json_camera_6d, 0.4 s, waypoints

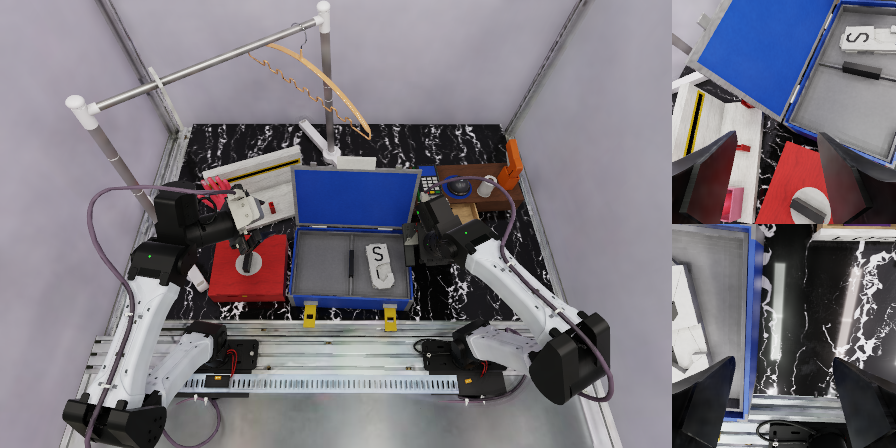R 226 84 909, -1 6 100, 100 -8 1, 81. L -152 -12 778, 81 -26 53, 38 92 -13, 65. Camera 947, 0 -50 -86
{"right": {"position": [0.226, 0.084, 0.909], "rotation": [-0.077, -0.995, 0.063, 0.997, -0.076, 0.011], "gripper": 0.081}, "left": {"position": [-0.152, -0.012, 0.778], "rotation": [0.450, -0.308, -0.838, 0.379, 0.916, -0.133], "gripper": 0.065}}

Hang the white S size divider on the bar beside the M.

{"right": {"position": [0.140, 0.095, 0.874], "rotation": [-0.096, -0.985, 0.142, 0.994, -0.088, 0.063], "gripper": 0.082}, "left": {"position": [-0.152, -0.012, 0.778], "rotation": [0.451, -0.310, -0.837, 0.379, 0.916, -0.135], "gripper": 0.065}}
